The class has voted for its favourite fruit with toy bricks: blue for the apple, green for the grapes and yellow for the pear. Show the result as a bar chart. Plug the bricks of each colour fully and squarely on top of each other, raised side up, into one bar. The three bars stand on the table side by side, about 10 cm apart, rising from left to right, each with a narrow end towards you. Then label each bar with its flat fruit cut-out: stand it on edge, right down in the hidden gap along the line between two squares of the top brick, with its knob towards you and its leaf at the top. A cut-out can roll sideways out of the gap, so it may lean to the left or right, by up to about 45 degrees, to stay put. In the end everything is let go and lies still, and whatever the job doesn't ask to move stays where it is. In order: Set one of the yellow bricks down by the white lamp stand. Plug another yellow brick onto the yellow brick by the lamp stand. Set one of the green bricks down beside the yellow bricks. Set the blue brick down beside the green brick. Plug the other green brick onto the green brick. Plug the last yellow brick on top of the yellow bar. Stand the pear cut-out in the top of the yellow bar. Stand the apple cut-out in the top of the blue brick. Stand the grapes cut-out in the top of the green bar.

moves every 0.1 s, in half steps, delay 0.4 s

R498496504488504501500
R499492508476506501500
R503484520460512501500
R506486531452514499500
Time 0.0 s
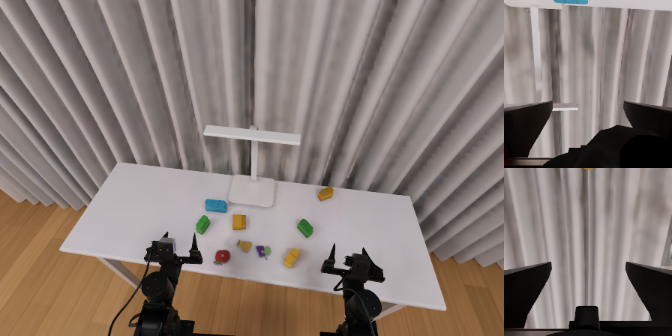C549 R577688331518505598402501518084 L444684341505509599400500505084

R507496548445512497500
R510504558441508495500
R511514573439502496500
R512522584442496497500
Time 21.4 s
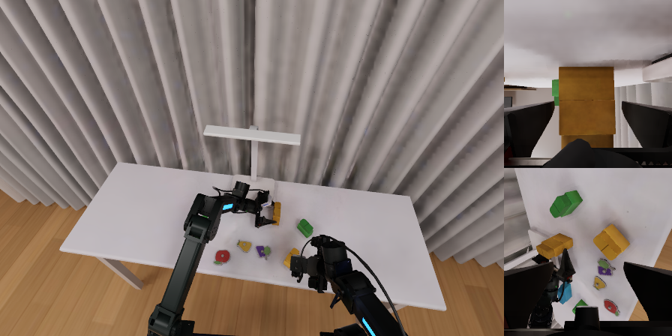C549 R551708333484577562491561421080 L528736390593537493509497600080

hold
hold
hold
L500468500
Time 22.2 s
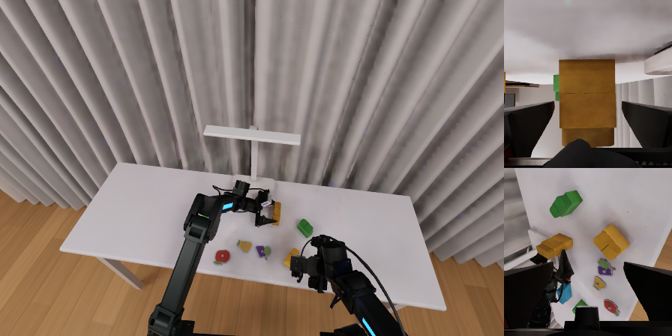C549 R551708333484577562491561421080 L528734389593536491510498599080

L362498495472438529500
L354518494475434530500
L354518494479434529500
L354518491484434528500
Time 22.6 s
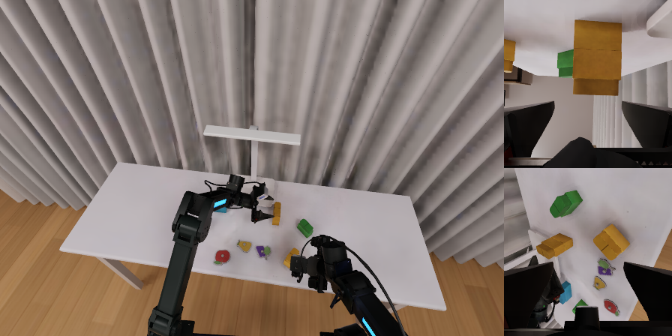C549 R551708333484577562491561421080 L521720387592539499500504600080

L353516490486434528500
L351516491490434530500
L350516489493434531500
L360518489496442531500
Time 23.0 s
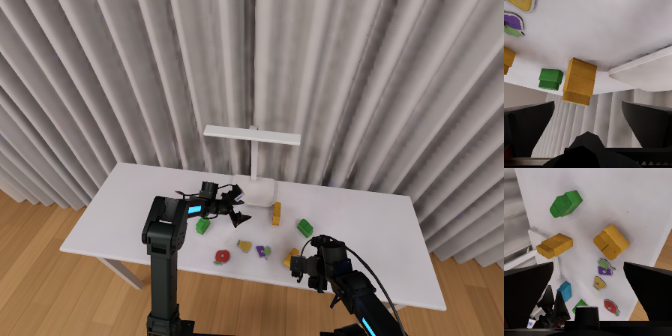C549 R551708333484577562491561421080 L493722385578557526459516590080

L370518489499448531500
L405520492501462524500
L435520495502474519500
L467510500503486510500
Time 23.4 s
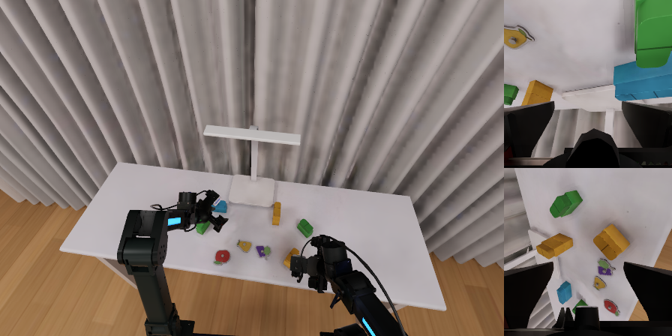C549 R551708333484577562491561421080 L466725381552571548425510566080

L482502503502492506500
L492498506
L492498503
L495498504
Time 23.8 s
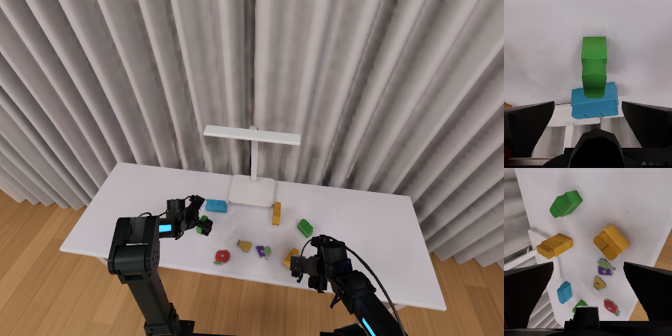C549 R551708333484577562491561421080 L450728379531577555413500549080

L495498504
L495498504
hold
hold
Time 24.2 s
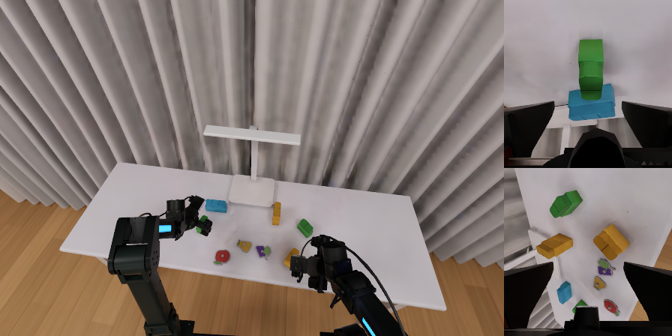C549 R551708333484577562491561421080 L449729379529578556412499548080

hold
hold
L499526498500500500478
L499550498500500500478
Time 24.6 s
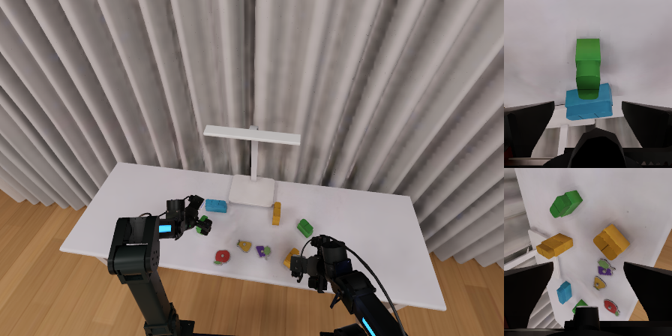C549 R551708333484577562491561421080 L449728379528577557411498546080

L500564497500500500487
L500560503
L499546506
L500532503
L500514503
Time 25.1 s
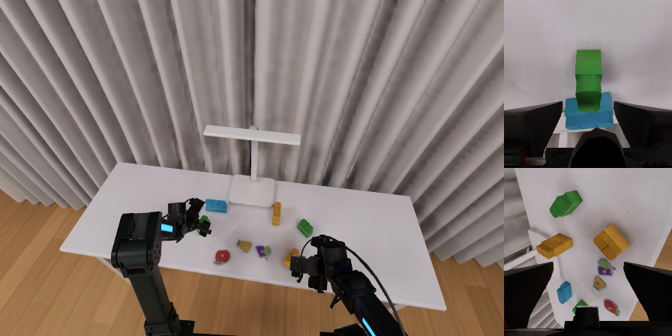C549 R551708333484577562491561421080 L449735379528578556411498546059

L500506500
hold
hold
L500504497
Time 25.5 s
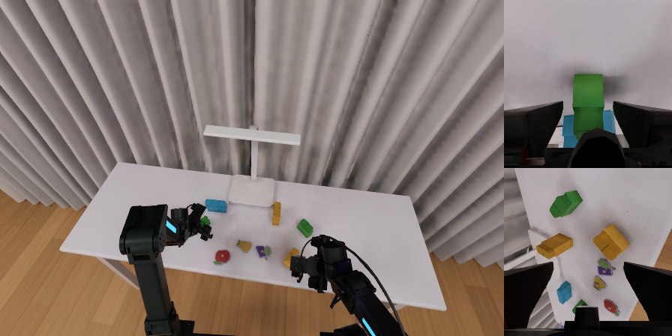C549 R551708333484577562491561421080 L449743379528577557411498546059

L500504497
hold
hold
hold
L500500500500500500460
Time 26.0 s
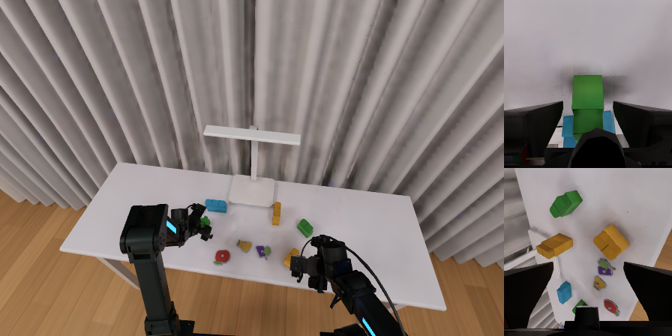C549 R551708333484577562491561421080 L449743379528577557411498546059

L500500500500500500460
L500500500500500500460
L500500500500500500472
L500500500500500500472
L500500500500500500472
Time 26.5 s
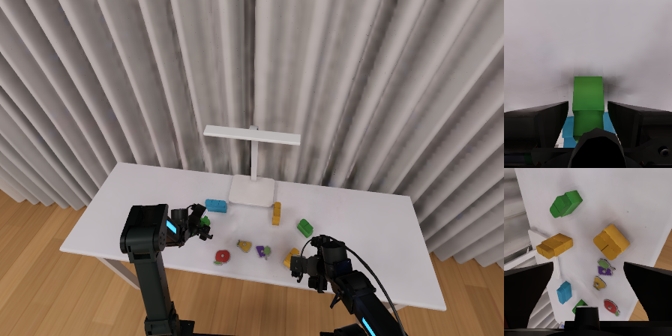C549 R551708333484577562491561421080 L449743379528577557411498546037

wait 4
L508474501
L514446502504500502490
L561454511511500507490
L606480516511498511490
L631498523507492509490
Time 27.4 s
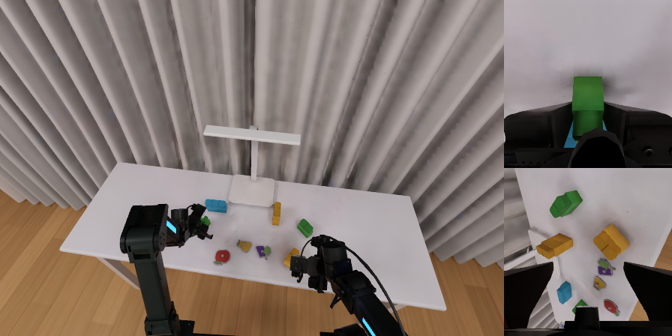C549 R551708333484577562491561421080 L449743379528577557411498546029

L625496535505482506490
L622496540502470499490
L622498537495462494490
L614504533491454489490
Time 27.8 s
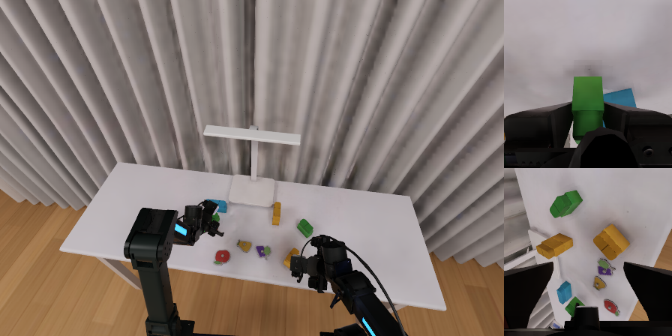C549 R551708333484577562491561421080 L463737381524576561412491547029

L606506532490450487490
L563524519493460491490
L529536508496472495490
L501538504497484500490
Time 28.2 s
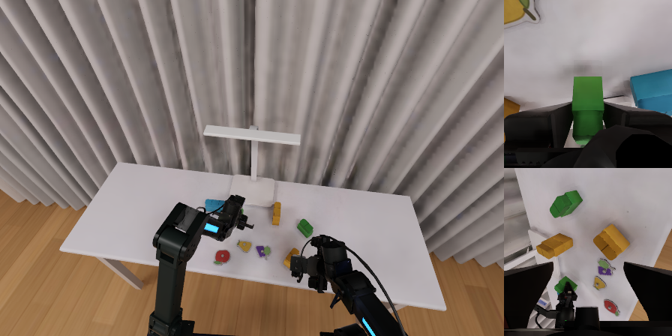C549 R551708333484577562491561421080 L489736388516575564406491533029

L498526507500490500490
L501510507
L499502506
hold
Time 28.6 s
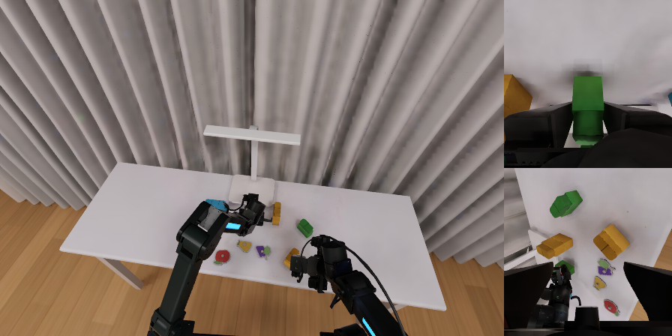C549 R551708333484577562491561421080 L501741391507578563401498514029

hold
hold
L498502501501500502520
L498502501501500502520
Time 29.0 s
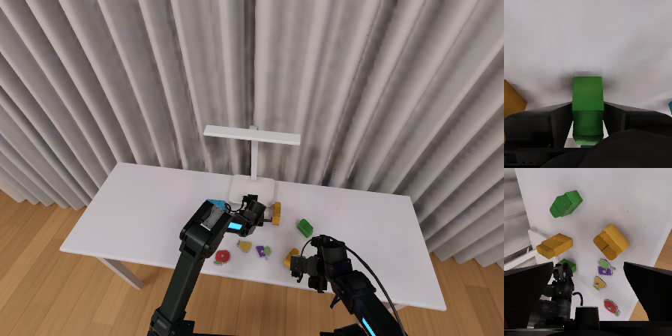C549 R551708333484577562491561421080 L501743392506577563401498512029

L498500501501500502517
hold
hold
hold
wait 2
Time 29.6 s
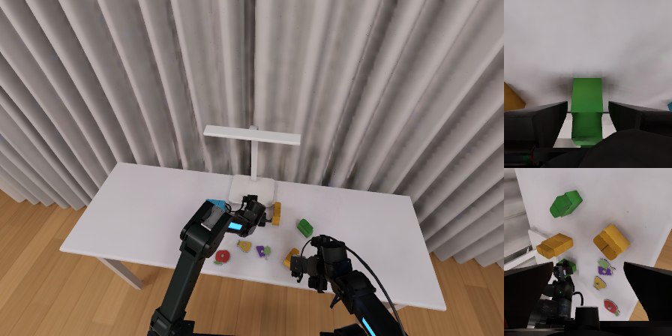C549 R551708333484577562491561421080 L500744392506577563401498511048

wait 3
L500468500500500500510
L500434500500500500510
L474418505489482496506
L446422512477464490500
L413454514463438481500
L394482514454420473500
L398502505450410468500
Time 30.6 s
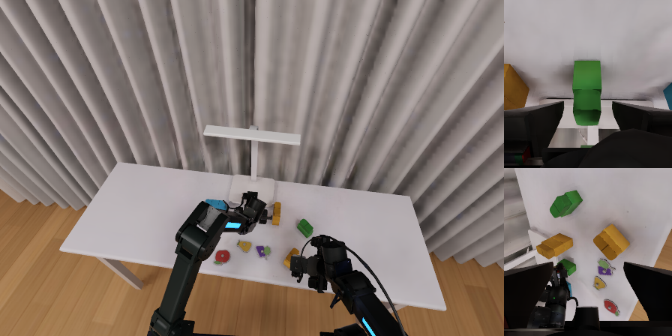C549 R551708333484577562491561421080 L501736392506577564401498511057

L404508501452406467500
L416506499454404467500
L423506499456402469500
L429508497458400472500
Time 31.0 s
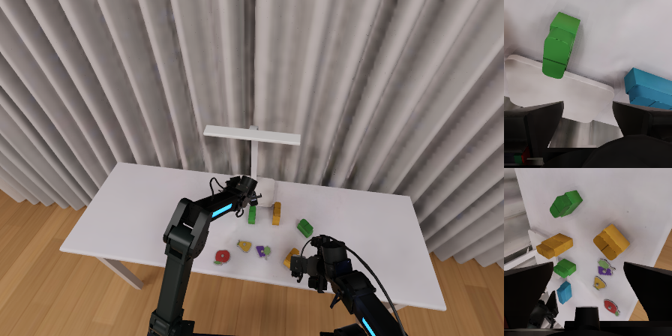C549 R551708333484577562491561421080 L485725398494588547405509471057

L434510493459402473500
L449518489467420480500
L463524485473438485500
L486518485482466493500
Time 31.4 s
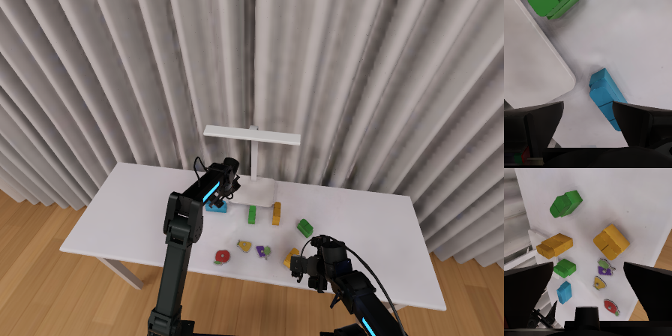C549 R551708333484577562491561421080 L469726402494598520440512421057

L499508486489486496500
L503502488493496498500
L500502490
L500500490
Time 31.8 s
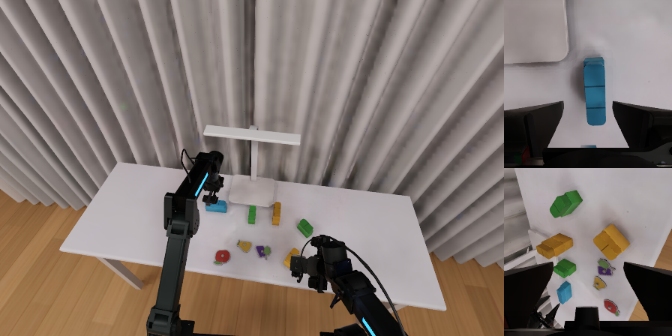C549 R551708333484577562491561421080 L459729402500600503483503401057

L500502490
L499502493
L499502496
hold
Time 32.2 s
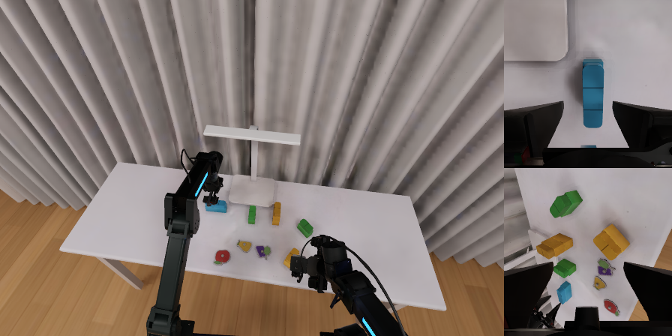C549 R551708333484577562491561421080 L460729402501600501486501401057

hold
hold
L497526500
L496550498
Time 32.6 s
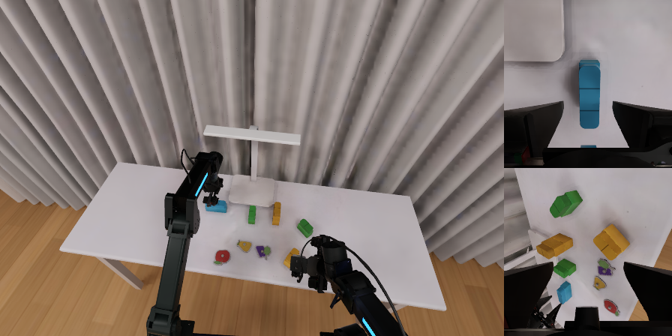C549 R551708333484577562491561421080 L460729401501600499487499401057

L497564500
L501564504
L501550504
L501538504
L501518504
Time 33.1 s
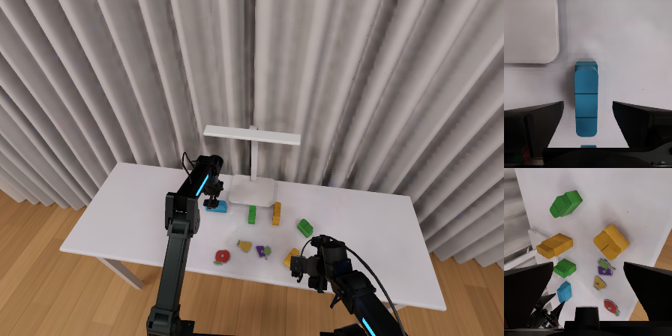C549 R551708333484577562491561421080 L460735400501600498487498401057

L500508503
hold
hold
L500502500500500500460
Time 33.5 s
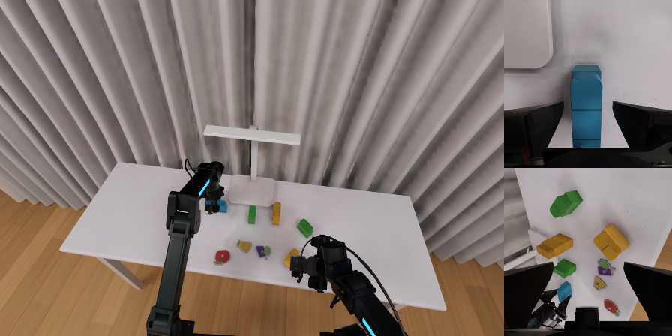C549 R551708333484577562491561421080 L460743400501600498487498401057

L500502500500498500460
L500500500500500500460
L500500500500500500472
L500500500500500500472
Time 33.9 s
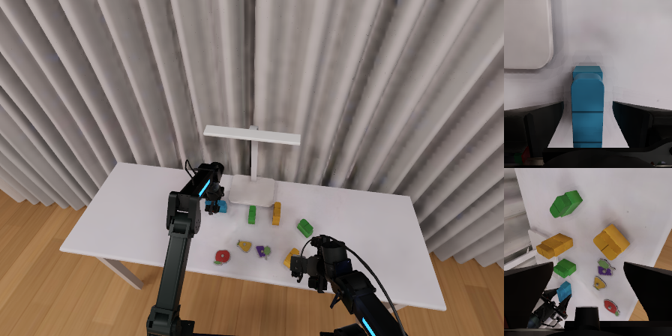C549 R551708333484577562491561421080 L460744400501600499487499401051

L500500500500500500472
hold
hold
hold
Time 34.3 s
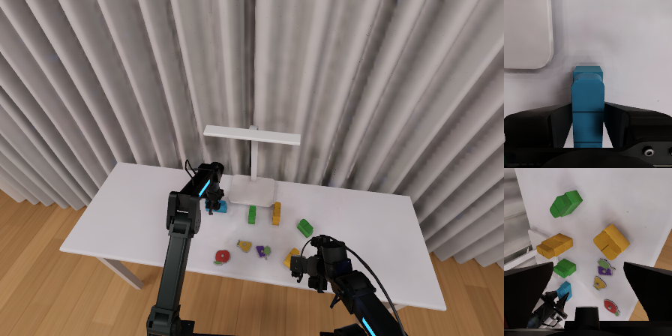C549 R551708333484577562491561421080 L460744400501600499487499401029

hold
L502476499500510500490
L503450498500518500490
L514450492500556500490
L523464490502590499490
L532486483500612500490
L537494479500618500490
L539494482502620499490
L539494485503618498490
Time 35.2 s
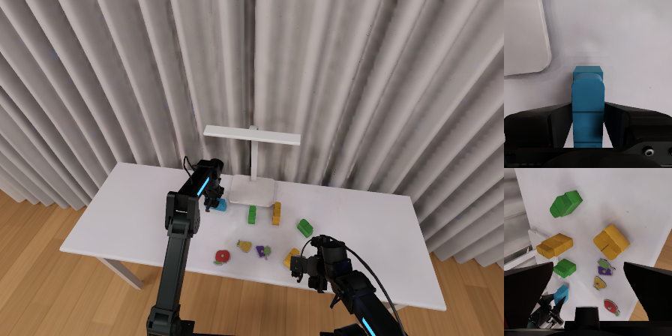C549 R551708333484577562491561421080 L460738400501600499468499405029

L542496485503614498490
L546498485504612499490
L535514490504580499490
L523528497503550500490
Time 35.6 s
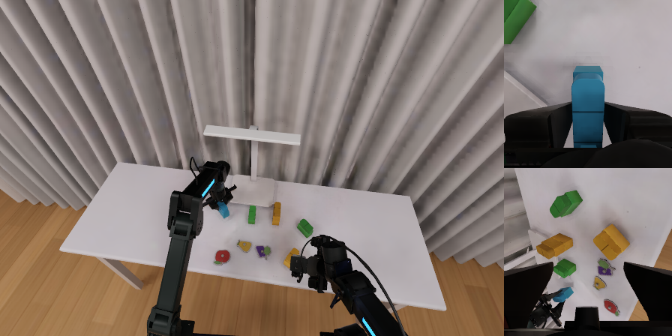C549 R551708333484577562491561421080 L466738396500600497414498449029

L511530504503522500490
L502528506503510500490
L502514506
L502504506
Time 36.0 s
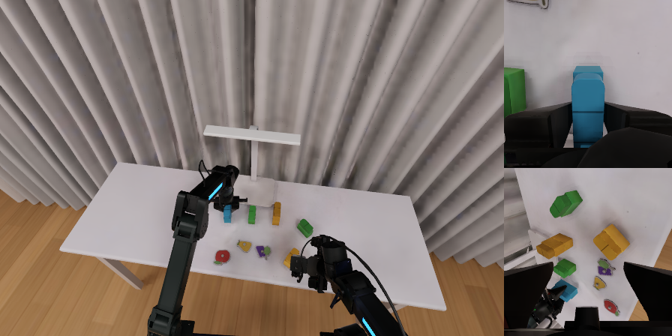C549 R551708333484577562491561421080 L474740393499600497400499505029

L502502503
hold
hold
hold
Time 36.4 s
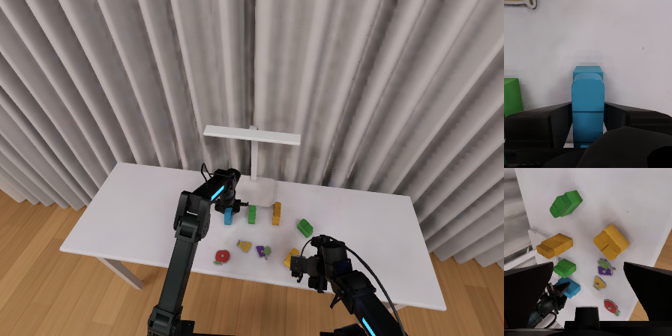C549 R551708333484577562491561421080 L475744393499600497401499512029

hold
hold
L500502503502500499520
L500502503502500499520
L501500502500500500517
L502496499
L499496498
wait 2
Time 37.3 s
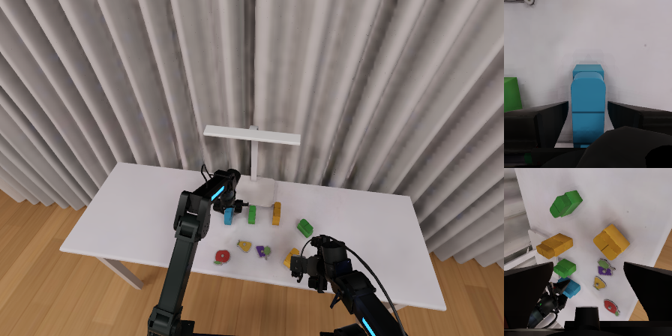C549 R551708333484577562491561421080 L475745394499600499401499513047

hold
hold
hold
hold
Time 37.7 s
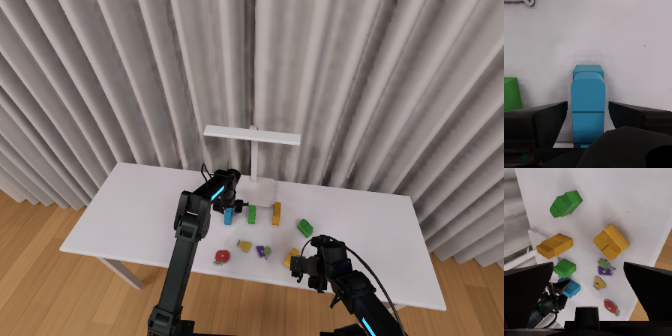C549 R551708333484577562491561421080 L475745393499600498401499513048

R505510529496508505478 L500468500
R510520555491516512478 L500436500
R514528593484532525487 L493404481501502489500
R514534616478542534500 L485392458504504479500
R517544626468556540500 L473406430508506471500
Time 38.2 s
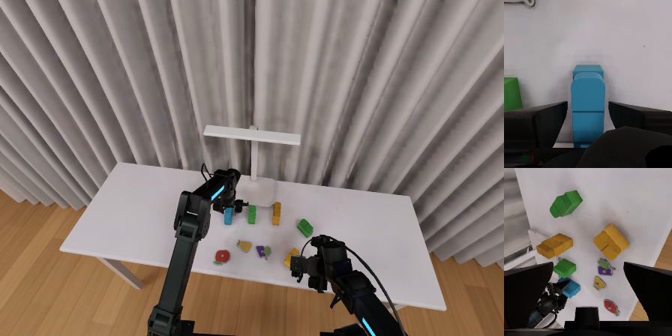C549 R551708333484577561490560421075 L475744393499600498401499513048

R517548626459564545500 L466424417511508469500
R516550609455568543500 L462434408522504476500
R513556589449568539500 L458436406529500482500
R508552552458552527500 L457444412539492498500
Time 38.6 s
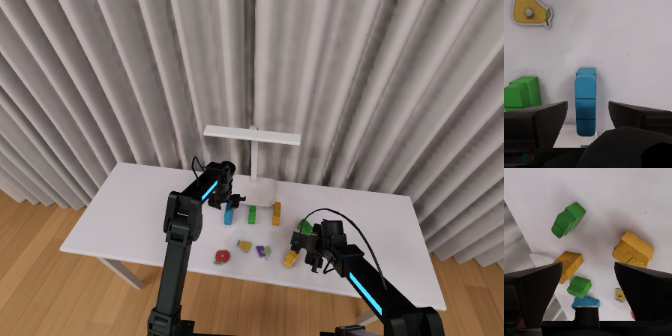C549 R555715351485583553465546418058 L472727388506600499401506513048

R504548528469536519500 L458456419542484508500
R501528507481518512500 L464482444535480516500
R500514500492508506500 L470500468529478518500
R499504496 L485506491517486509500
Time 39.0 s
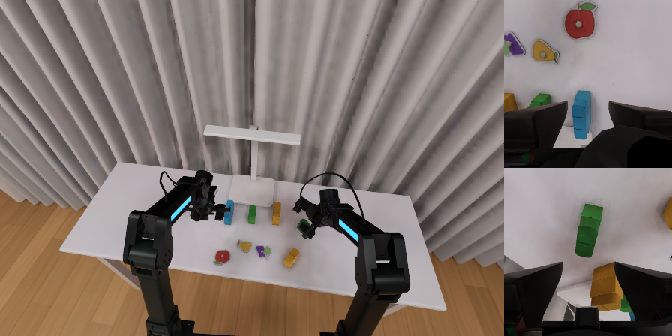C549 R558724373482591537427513433058 L463714368518598511402517514048

R499504498 L494500502510494503500
R499504498 L500494510507498499500
R499504498 L501496504
R499504498 L501496504
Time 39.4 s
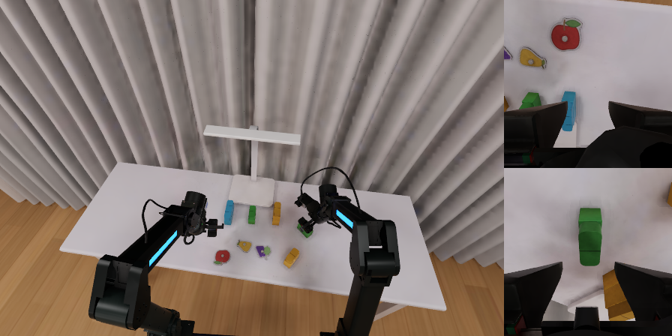C549 R559729375481593530419502441058 L457711356508595531400506506048

L501496504
L501498502
hold
hold
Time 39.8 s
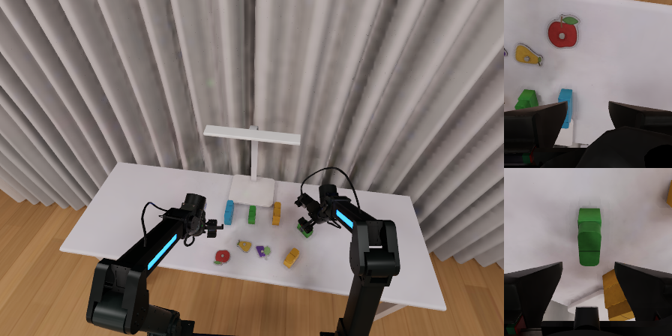C549 R558729375480593530419502441058 L456710356506594533400505505048

hold
hold
R500524500
R498550501
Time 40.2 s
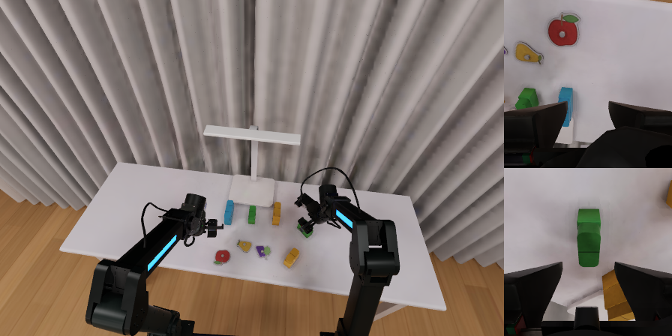C549 R558729375480594529419501441058 L457710357506594535400505505048

R500564500
R501562504
R501544507
R501532504
R501514504
R501506502
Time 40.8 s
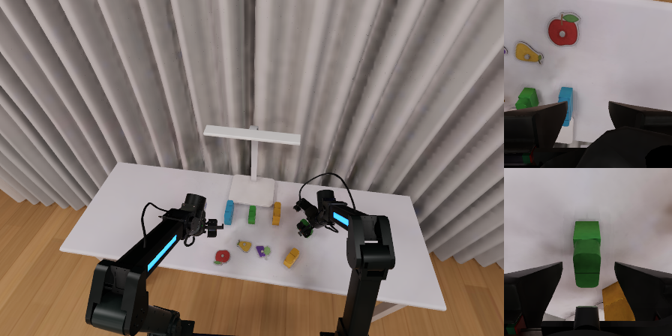C549 R558738374480594528419500441058 L457710357506594535400505505048

hold
hold
hold
R500500500500500500460
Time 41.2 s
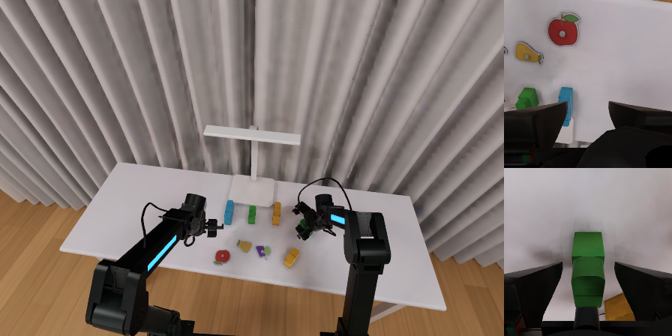C549 R558744375480594529419501441058 L457710357506594535400505505048

R500500500500500500460
R500500500500500500460
R500500500500500500472
R500500500500500500472
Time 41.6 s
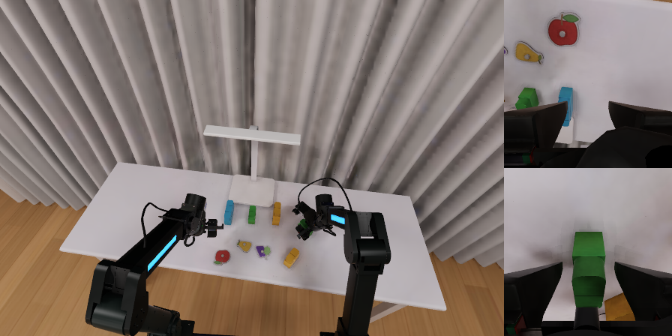C549 R558744375480594529419501441051 L457710357506594535400505505048

R500500500500500500472
hold
hold
hold
